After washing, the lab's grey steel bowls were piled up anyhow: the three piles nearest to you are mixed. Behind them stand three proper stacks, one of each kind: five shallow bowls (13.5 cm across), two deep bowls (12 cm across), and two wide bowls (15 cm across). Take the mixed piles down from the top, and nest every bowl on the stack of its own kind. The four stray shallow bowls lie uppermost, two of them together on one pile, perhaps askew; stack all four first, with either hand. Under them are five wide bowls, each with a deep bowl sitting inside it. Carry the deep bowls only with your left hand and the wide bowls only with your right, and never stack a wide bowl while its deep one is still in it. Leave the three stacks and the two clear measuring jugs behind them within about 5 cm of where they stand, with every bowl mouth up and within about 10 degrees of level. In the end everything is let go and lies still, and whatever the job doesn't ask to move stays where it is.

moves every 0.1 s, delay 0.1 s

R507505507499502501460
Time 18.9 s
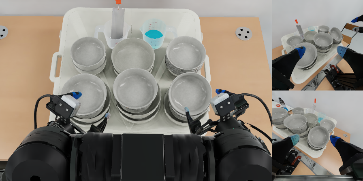C565 R542694333460539583587489548093e566658240 L472689329560534572578495438093e432655240

R514510514498505502460
R525518526496512505460
R531524534495517508460
R530528536495518508471
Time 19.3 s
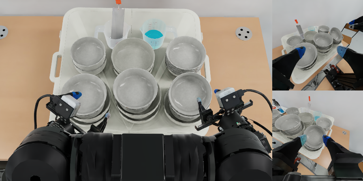C565 R551700341469541586593495536033e565662246 L472689329560534572578495438093e432655240

R524531532495516508487
R512531522497510506500
R504530514499506503500
R499518506
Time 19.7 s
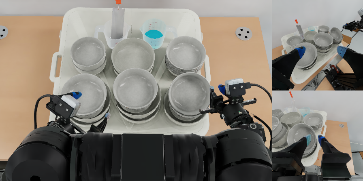C565 R557710350479543588598503522020e563669254 L472689329560534572578495438093e432655240

R499507503
hold
hold
hold
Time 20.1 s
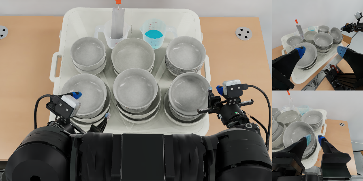C565 R557713351480543588598504520020e561671256 L472689329560534572578495438093e432655240

hold
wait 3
R498508501501500499500
R496517501502500497500
R496519501
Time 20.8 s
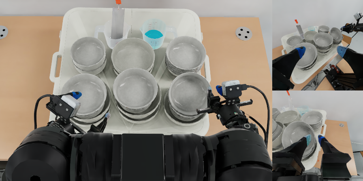C565 R557715351481542589598502520020e561671257 L472689329560534572578495438093e432655240

R497514502
R500506503500500501480
R500502501500500501480
R500500500500500500492
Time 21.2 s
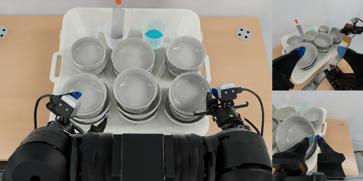C565 R556720352482542589598501520007e559673259 L472689329560534572578495438093e432655240

hold
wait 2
R499492500
R499484501
R500473504497502501496
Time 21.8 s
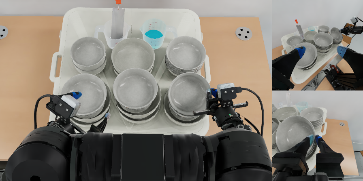C565 R555718352481544588598502520005e559672259 L472689329560534572578495438093e432655240

R502466507495505502496
R501469519490510502496
R500478528485514503496
R496486543482517505496
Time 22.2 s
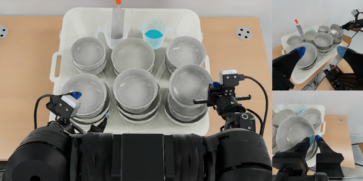C565 R557711356492560580600506505005e558673264 L472689329560534572578495438093e432655240

R493493552481519506496
R492502547486514505496
R494507537491508503496
R499507518495504501496
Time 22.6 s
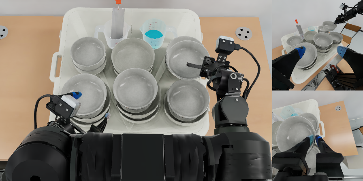C565 R554710372502574568598512484005e553676282 L472689329560534572578495438093e432655240

R499502507
hold
hold
hold
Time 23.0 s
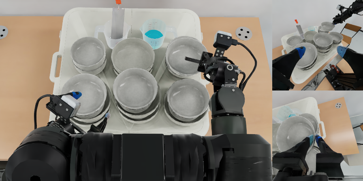C565 R554712374503576565598512482005e552675288 L472689329560534572578495438093e432655240

hold
R502501509
R504502518
R505506526
R505511528501501500496
R503521521
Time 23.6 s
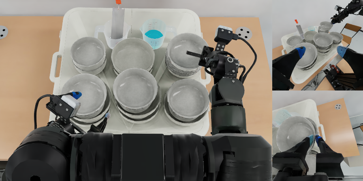C565 R556715383504576565597512480005e551673295 L472689329560534572578495438093e432655240

R501527514
R500526506
R500520501
R500510500499499500515
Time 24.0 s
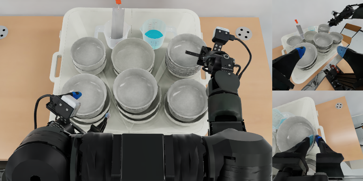C565 R557723386505576565597512479005e550670301 L472689329560534572578495438093e432655240

R499506499499499500515
R500492497499500500512
R501478497
R502470489501497500500
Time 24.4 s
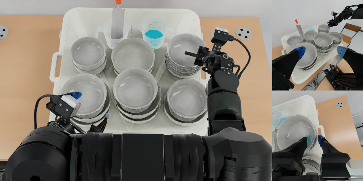C565 R555721386503577564597512481019e550671299 L472689329560534572578495438093e432655240

R502471478501495500500
R506483456500493499500
R505490442501490499500
R505501431499488499500
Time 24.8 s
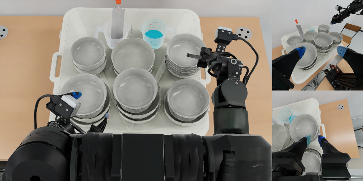C565 R555712373496575565599513491019e554674285 L472689329560534572578495438093e432655240

R505503429499487499500
R505508441499489499500
R505512454499492498500
R502517476500495499500
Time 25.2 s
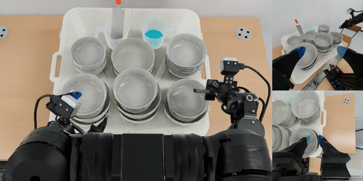C565 R556715350487576564599513505019e559674266 L472689329560534572578495438093e432655240

R501522491
R501515498
R500507498
hold
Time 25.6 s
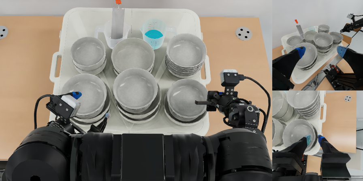C565 R557720348487576563599512506019e560673262 L472689329560534572578495438093e432655240

hold
R496508501 L489502506497496501460
R493517502 L477504512494493503460
R493519500 L459507521487484507460
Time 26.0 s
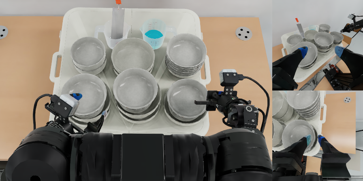C565 R556723349487575564599511507019e559673263 L468690331557538573581492442061e432655241

R496515500 L448509527480476510460
R499507501499499501481 L446506529479473511471
R499503500499499501481 L447503531480474511487
R500491504500500500492 L456501527486481508500
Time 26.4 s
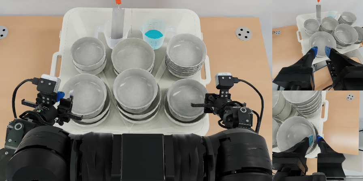C565 R555726349486576564599512508005e558674265 L446696341521568570597493478020e428659249

R500481507 L464500524491487506500
R501464521501502500500 L480503512495494503500
R502451534502503500500 L493500506
R504456551503505500496
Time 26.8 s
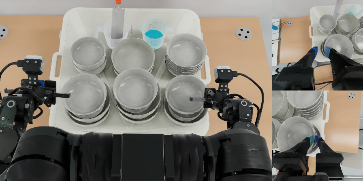C565 R554720352486578561599513506005e558674268 L436696347509574567599497490020e425661258

R504468560503506499496
R502485554502505499496
R500494545501503500496
R500500525
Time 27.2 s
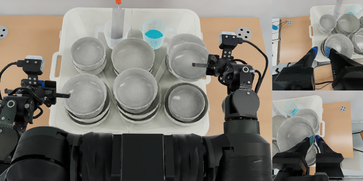C565 R556709374492576564599511499005e558674286 L436696347509574566599497490020e425661258

R500499510
hold
hold
hold
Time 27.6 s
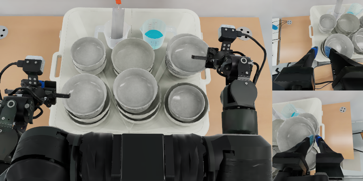C565 R556709377492576564599511498005e557672292 L436696347509574566599497490020e425661258

R500501509
R500501519
R499506527501502501496
R499511529
R498521521
